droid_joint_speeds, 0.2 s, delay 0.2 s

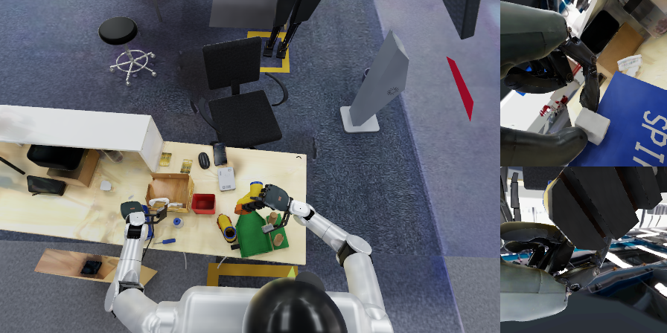R joints -53 -13 71 -65 40 -29 -29, 440 -5 262, 44 68 -59, 1 65 76, 54, tips 23 86 132, 2 163 142, -23 94 76, -48 99 82, -69 120 74. L joints -15 40 -8 -76 -57 -36 19, 412 542 122, -10 37 -92, -94 -33 -3, 15, tips 20 -66 81, 8 -129 135, -18 -101 65, -33 -120 76, -54 -128 64. Camera 46 55 1357, 45 -2 -89, -1 -100 2

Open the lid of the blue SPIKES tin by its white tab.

[0.00, 0.00, 0.00, 0.00, 0.00, 0.00, 0.00, 0.95, 0.000, 0.000, 0.000, 0.000, 0.000, 0.000, 0.000, 0.000, 0.000, 0.000, 0.000, 0.000, 0.000, 0.000, 0.000, -0.14, -0.11, -0.25, -0.03, -0.25, -0.21, 0.28, 1.00, 0.000, 0.000, 0.000, 0.000, 0.000, 0.000, 0.000, 0.000, 0.000, 0.000, 0.000, 0.000, 0.000, 0.000, 0.000]
